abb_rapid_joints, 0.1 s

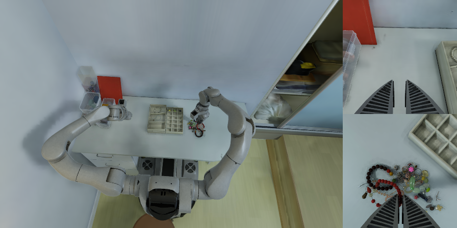R joints 54 -27 -155 -89 42 14 63, 527 -211 63, 1 0 -100, 76 64 0, 7. L joints -83 70 163 -123 -151 37 51, 516 312 119, 50 2 -87, 3 -100 -1, 23. Camera -165 -32 1220, 55 2 -84, 6 -100 1
T_ROB_R: MoveAbsJ [53.8,-26.6,-154.5,-88.6,41.5,13.5,62.7], vmax, fine, tool0;
T_ROB_R: g_MoveTo 6.6;
T_ROB_L: MoveAbsJ [-82.6,69.9,163.0,-122.5,-150.6,37.5,50.6], vmax, fine, tool0;
T_ROB_L: g_MoveTo 22.8;

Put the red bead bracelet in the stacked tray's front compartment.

T_ROB_R: MoveAbsJ [52.6,-27.5,-153.1,-85.4,37.1,23.8,63.8], vmax, fine, tool0;
T_ROB_R: g_MoveTo 1.4;
T_ROB_L: g_MoveTo 23.6;
